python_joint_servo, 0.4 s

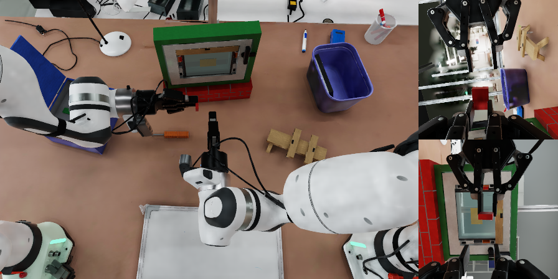R joints 73 27 8 -124 -102 93 61, 354 -8 232, 100 4 1, -1 1 100, 38. L joints -19 17 -13 -137 -120 110 -103, 406 50 242, 7 -100 -3, 12 4 -99, 21. Camera 0 2 927, 38 0 -93, 1 -100 1
right.servo_j([1.268, 0.477, 0.141, -2.157, -1.781, 1.622, 1.058])
right.gripper.move(0.038)
left.servo_j([-0.324, 0.292, -0.228, -2.388, -2.102, 1.913, -1.803])
left.gripper.move(0.021)

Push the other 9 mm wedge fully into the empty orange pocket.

left.servo_j([-0.352, 0.371, -0.261, -2.321, -2.201, 1.932, -1.855])
left.gripper.move(0.000)
